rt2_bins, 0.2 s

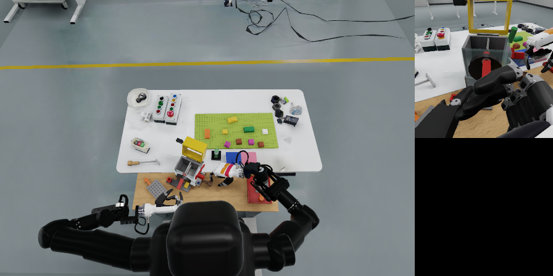R 303 -66 112, -59 52 -62, 59 80 12, 32, tips -71 110 181, -80 171 201, -69 120 145, -87 120 134, -108 124 126. L 247 124 180, 85 -33 -42, -36 -93 1, 33, tips -1 139 171, 4 196 183, 17 143 132, 32 153 122, 53 161 116. Camera 17 -17 1193, 45 -1 -89, -1 -100 0

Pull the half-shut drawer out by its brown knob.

0 129 140 125 120 130 153 151 128 128 128 128 128 128 128 128 128 128 128 128 128 128 128 128 128 128 128 128 128 156 128 128 128 128 128 128 128 128 128 128 128 128 128 128 128
